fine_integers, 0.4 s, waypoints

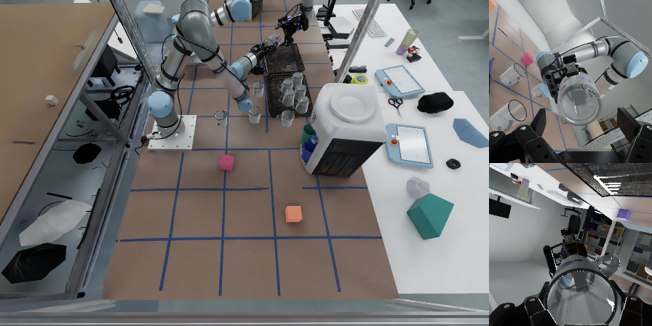R 570 31 284, 64 77 0, -74 61 -30, 73. L 617 88 286, -64 -77 0, -41 34 85, 87. Camera 432 -1123 1004, -2 48 -88, 100 0 -2
57001,3074,28440,-8924,13185,4474,7315,61701,8762,28571,12732,-9215,-1032,8674

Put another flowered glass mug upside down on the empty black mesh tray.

58446,4763,28411,-8922,13185,4458,3332,60327,7158,28439,12726,-9200,-1044,8719
